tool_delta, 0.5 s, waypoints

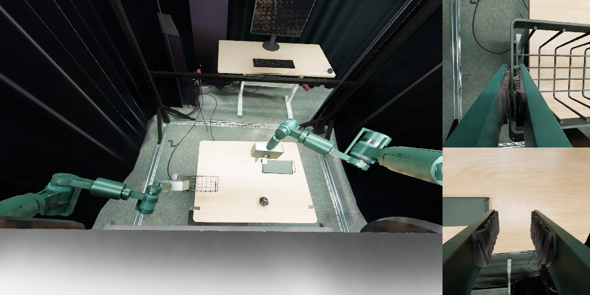R 250 834 376, -8 100 1, -100 -8 4, 34. L -221 873 240, 9 94 34, 100 -9 -2, 6. Base. Camera 1055, 2 88 48, 100 -2 0

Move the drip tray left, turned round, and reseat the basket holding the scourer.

R459460549505502503501 L500500500500500500494 B500500500
